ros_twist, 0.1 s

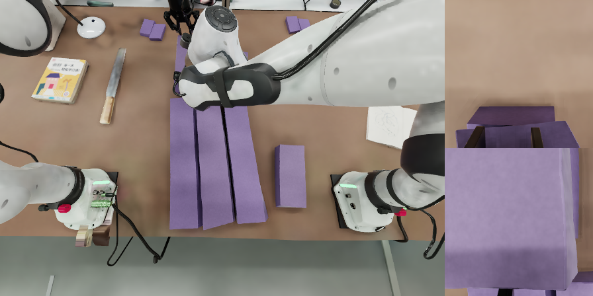R 377 149 125, 18 37 -91, 1 -93 -37, 0. L 638 174 133, -7 -2 -100, 4 -100 2, 39. Camera -29 15 695, 28 -1 -96, 1 -100 1

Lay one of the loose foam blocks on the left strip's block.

right_twist: {linear: {x: 0.003, y: 0.000, z: 0.000}, angular: {x: 0.00, y: 0.00, z: 0.00}}
right_gripper: {position: 0.000}
left_twist: {linear: {x: 0.000, y: 0.000, z: 0.000}, angular: {x: -0.03, y: 0.00, z: -0.02}}
left_gripper: {position: 0.040}
